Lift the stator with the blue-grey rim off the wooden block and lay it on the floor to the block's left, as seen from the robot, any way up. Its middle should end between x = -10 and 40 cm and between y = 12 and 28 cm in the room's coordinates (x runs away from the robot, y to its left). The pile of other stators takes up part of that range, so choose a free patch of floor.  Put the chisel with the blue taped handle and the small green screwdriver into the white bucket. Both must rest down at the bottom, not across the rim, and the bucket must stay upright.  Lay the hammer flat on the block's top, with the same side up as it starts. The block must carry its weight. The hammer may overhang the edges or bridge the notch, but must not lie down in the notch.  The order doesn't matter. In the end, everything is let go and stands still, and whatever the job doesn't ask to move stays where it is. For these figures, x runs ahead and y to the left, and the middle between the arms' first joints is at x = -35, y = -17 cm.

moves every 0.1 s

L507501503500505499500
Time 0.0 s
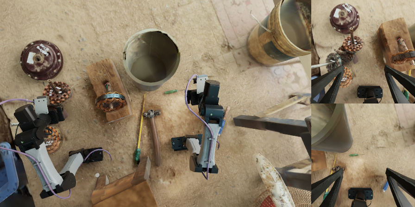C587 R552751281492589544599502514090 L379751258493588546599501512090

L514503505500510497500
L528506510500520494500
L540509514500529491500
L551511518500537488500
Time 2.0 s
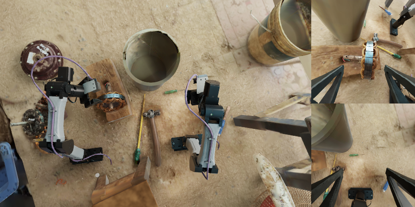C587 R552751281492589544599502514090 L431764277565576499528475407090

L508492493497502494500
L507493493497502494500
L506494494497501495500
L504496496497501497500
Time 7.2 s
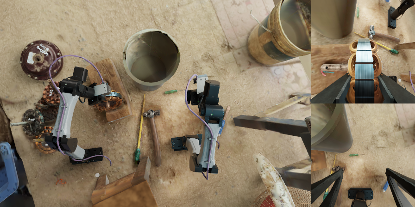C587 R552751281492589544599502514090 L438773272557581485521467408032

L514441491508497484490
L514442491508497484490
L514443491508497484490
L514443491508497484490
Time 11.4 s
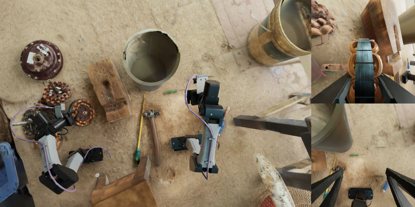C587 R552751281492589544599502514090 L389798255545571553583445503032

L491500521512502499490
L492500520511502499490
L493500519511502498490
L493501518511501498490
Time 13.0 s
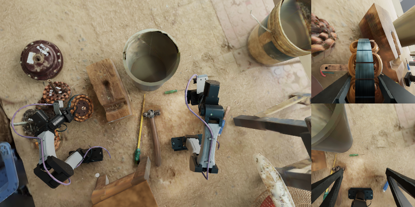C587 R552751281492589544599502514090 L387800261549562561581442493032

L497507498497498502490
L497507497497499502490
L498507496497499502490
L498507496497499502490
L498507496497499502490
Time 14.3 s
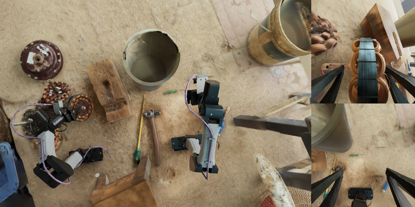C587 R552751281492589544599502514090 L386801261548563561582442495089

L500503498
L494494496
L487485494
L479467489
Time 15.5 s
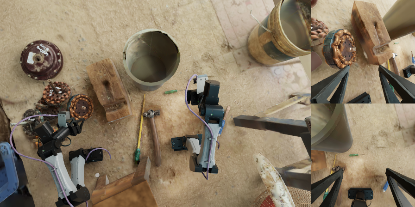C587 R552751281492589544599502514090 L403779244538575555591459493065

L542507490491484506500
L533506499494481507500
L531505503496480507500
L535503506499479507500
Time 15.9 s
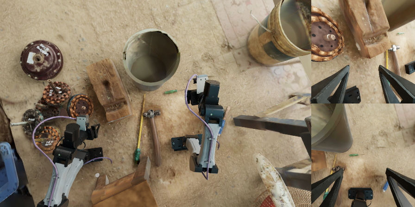C587 R552751281492589544599502514090 L421783237530584545595468496064

L541502508501478507500
L553503509502478508500
L564499512504478507500
L573497514506479505500
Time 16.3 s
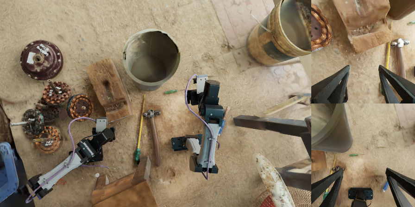C587 R552751281492589544599502514090 L441791233513591538599485502064

L578498513506480503500
L579501511505483502500
L580504508504486501500
L579509505502489502500
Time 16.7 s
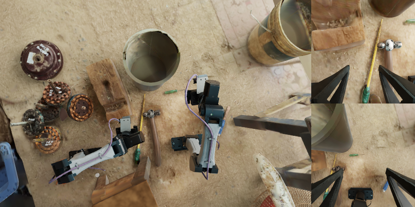C587 R552751281492589544599502514090 L469796233502592539599493511064

L577513502500491504500
L568512501500492505500
L558511499499493505500
L538507499500495505500
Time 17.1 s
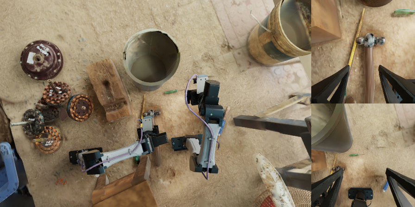C587 R552751281492589544599502514090 L493802233498593537599496515064

L523503499500496505500
L509500499500497505500
L504499499500497505500
L500498499500498504500
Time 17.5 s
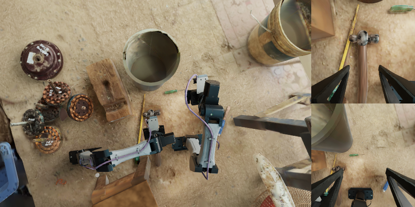C587 R552751281492589544599502514090 L500803233494593536598499518064

L498498500501498503500
L497498500
L498498500
L499498500
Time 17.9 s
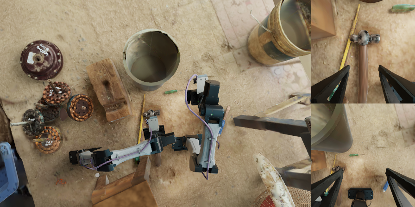C587 R552751281492589544599502514090 L500804232493593535598501518064

L499498500
L499498501
L499498502
L499499502
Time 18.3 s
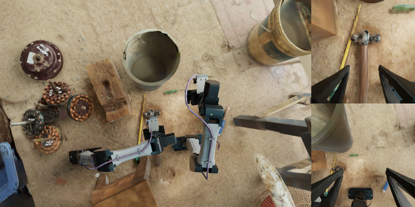C587 R552751281492589544599502514090 L500803232492593536598501519064

L500499502
hold
hold
hold
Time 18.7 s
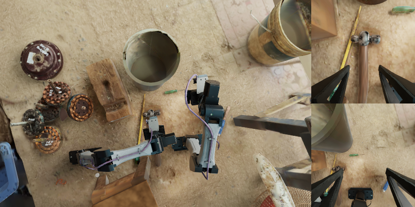C587 R552751281492589544599502514090 L500803232491593537598501519064

hold
L501512497
L502524494
L503542491499499500500
L503556490
L504553494
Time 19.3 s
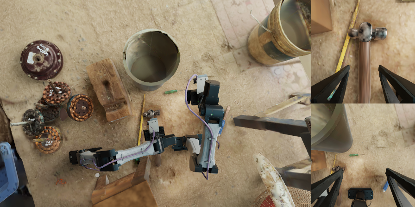C587 R552751281492589544599502514090 L499812230489593536598504519064

L504544498500499497500
L506528500500499495500
L506519501500499495500
L505514501500499496500
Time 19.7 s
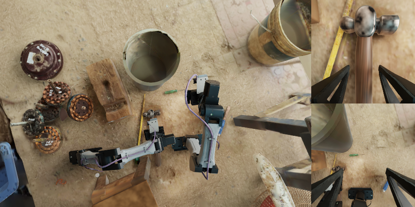C587 R552751281492589544599502514090 L500823230490593536598503520064

L502513500
L499510499
L498508499
L498507499
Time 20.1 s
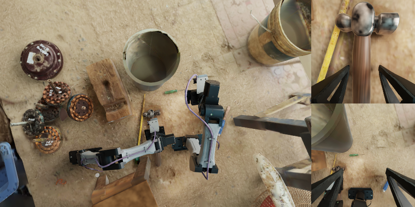C587 R552751281492589544599502514090 L501824230492593537598501520064

L497507499
L497507499
L497506499
L499503499
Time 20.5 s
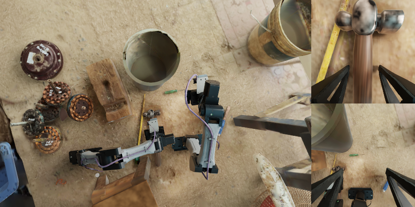C587 R552751281492589544599502514090 L500826230491593537598501520064

hold
hold
hold
hold
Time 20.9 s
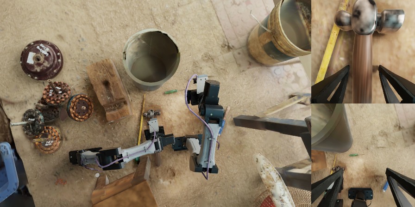C587 R552751281492589544599502514090 L500826230492593537598501520064

L500500499499500500460
L500500499499500500460
L500500499499500500460
L502500499500500500462
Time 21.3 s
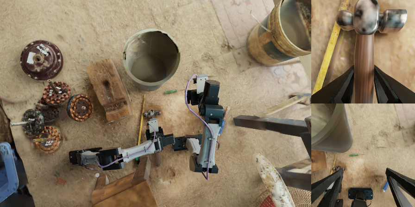C587 R552751281492589544599502514090 L500826230491593537598501520039

L501500499500500500462
L501500499500500500462
L502488502
L503476504499498500490
L497455512500497500490
L492433519502497500490
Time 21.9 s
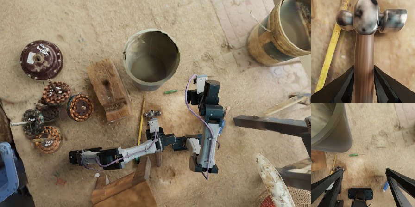C587 R552751281492589544599502514090 L500824229489593534598504521039

L476418534505498502490
L463405545508499502490
L448400550510501502490
L440401552511502501490
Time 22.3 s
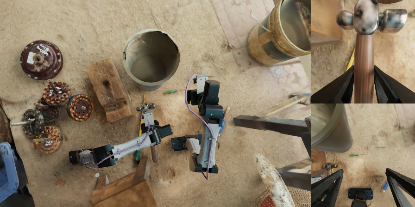C587 R552751281492589544599502514090 L491807241485593533596507526039

L430416550511501501490
L421433547509500502490
L418449549507499502490
L421456553506498501490
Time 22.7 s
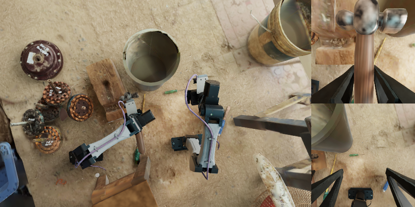C587 R552751281492589544599502514090 L470794254482593533595507531039

L429460558506499498490
L436462561506501496490
L441467562506503494490
L445470562506504494490
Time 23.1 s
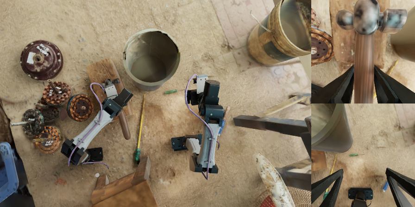C587 R552751281492589544599502514090 L443790274479594527591508540039

L456478557507505494490
L466485553508506494490
L483500541508507496490
L495509531508507497490
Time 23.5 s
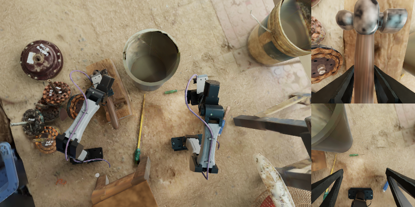C587 R552751281492589544599502514090 L429793286482595525591506541039

L505507521509507497490
L506503515508505497490
L506497514509504498490
L505498510508503499490
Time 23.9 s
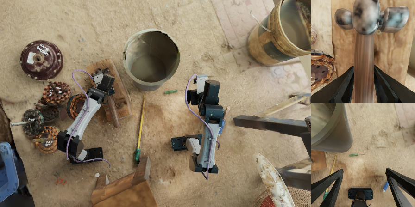C587 R552751281492589544599502514090 L430799289485595528592503538039

L504500507506503499490
L503501505505502500490
L502499502504502500490
L502499502504502501490
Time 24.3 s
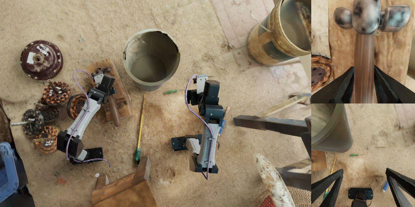C587 R552751281492589544599502514090 L431799289486594530592502538039

L502499502503502501490
L502499502503502501490
L502499502503502501490
L502499502503502501490
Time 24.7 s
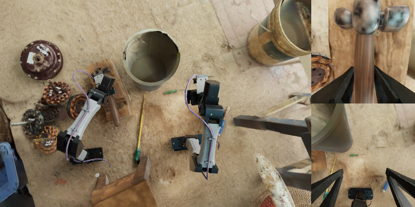C587 R552751281492589544599502514090 L431799289486594531592501538039

L501499502502502501490
L501499502502502501490
L501499502
R507507494500502500469 L502499502502502500526
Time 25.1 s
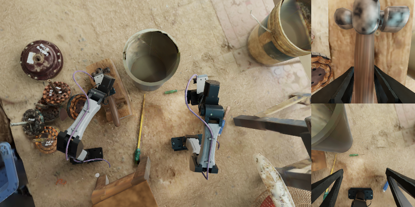C587 R552751281492589544599502514090 L431799289486594531592502538039

R514513487501504500469 L501499502502502500526
R527526474501507499484 L503488501501502500524
R536531466504509499500 L505477500
R542536460505510499500 L503460494
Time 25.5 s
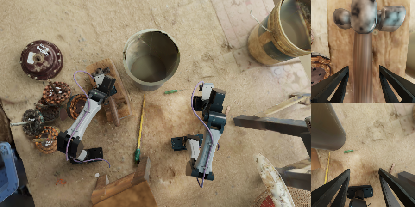C587 R562761271498590542600502502060 L432798289486594532593502537064

R545539460506509499500 L500445490503501499500
R545541461506508498500 L483441477506500498500
R545543462506507498500 L469437465509499497500
R544543463507505497500 L460444461510499497526
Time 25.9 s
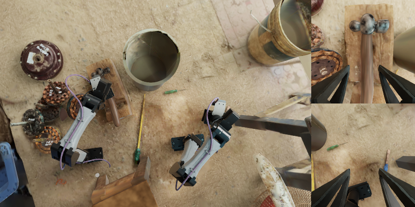C587 R579777254507590543598502480060 L428783283488592537593498536070

R544543464507504497500 L457457463510499497526
R544542465507502496500 L466473473507500498513
R545542466508501495500 L476483481505502499500
R542537471507500494500 L487485491505502499500
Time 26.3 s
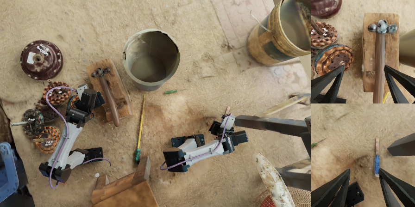C587 R594792238514589544593503464060 L417776273489590541593495537089

R538534475507499494500 L491488494504502499500
R530523484506498493500 L494488498505501498500
R524515490505497493500 L496488500505501498500
R516508496504497495500 L497488501505500498500
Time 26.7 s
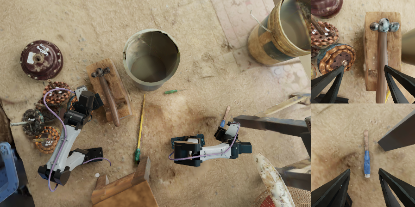C587 R604801231518587545592502461060 L416776272489590542593495536089

R509506499504498497500 L498487502504500498500
R502503502504498499500 L498488502504500498500
R498502503504498500500 L498487502504500499500
R496502504504498501500 L498488502504500499500
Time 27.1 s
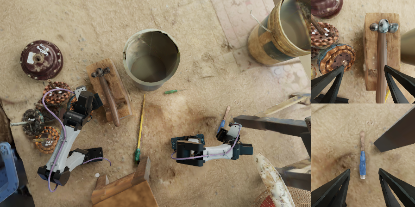C587 R607802230521586546592498462060 L416775272490590543593494536089

R495502504504499502500 L499490502503500499500
R494502504503499502500 L499493503
R494502504503499502500 L500495503
R494502503503499502500 L501497502
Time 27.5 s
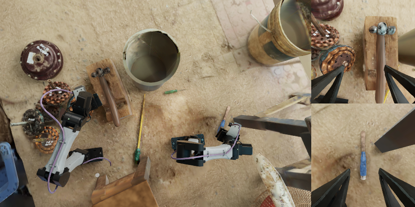C587 R606803230520586548593499462060 L415773272490589545593492536089

R496501502
R497500501
R498500501
R498500500
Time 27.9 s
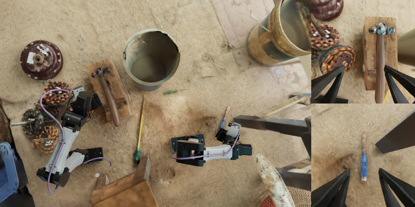C587 R606802231520585549593500463060 L415773272491589545593492536089

hold
hold
hold
hold
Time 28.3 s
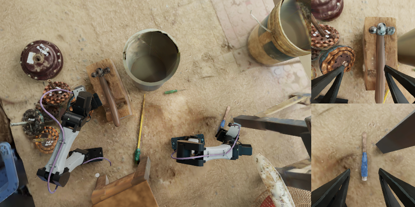C587 R605802231519585549593501463060 L415773272491589545593492536089

hold
R501512501499501500500
R502524502499503500500
R503541503499504500500
R508549503499505498500
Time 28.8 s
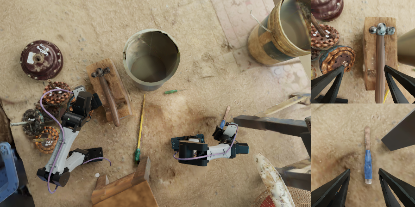C587 R602812231515585550592506461060 L415773272491589545593492536089

R513544502499504496500
R517534500498503493500
R521520499498502491500
R516514498498501492500
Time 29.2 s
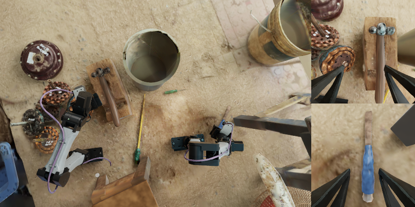C587 R603824232516585550591506460060 L415773272491589545593492536089

R513508498498501493500
R510506498498501495500
R508504499498501496500
R506503498498501498500
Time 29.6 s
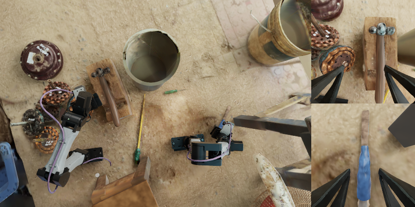C587 R605825232519585550591503460060 L415773272491589545593492536089

R505502498
R504502499
R504501499
R504500498
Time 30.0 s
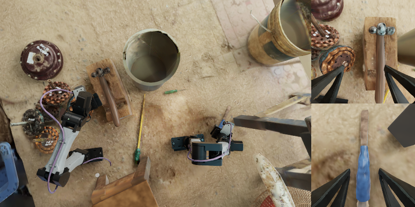C587 R605825232520585549591502459060 L415773272491589545593492536089

R503500499
R502500499
hold
hold
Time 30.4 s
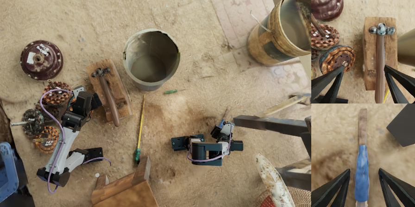C587 R605826231520585548591502459060 L415773272491589545593492536089

hold
hold
hold
R499501501500500499491
R498502502500500499491
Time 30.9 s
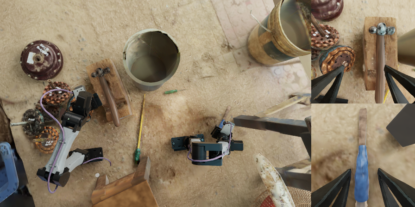C587 R606826231521585548591501459054 L415773272491589545593492536089

R497502502500500499460
R497501501500500500460
R497501500500500501467
R496501500500500501475
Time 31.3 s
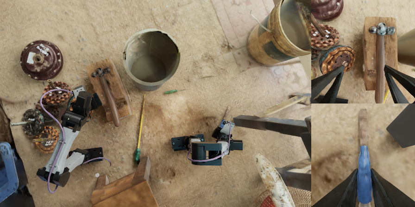C587 R606826232522585548591500459026 L415773272491589545593492536089

R496501500500500501475
R496501500500500501475
R497491499
R498480499
R491461506
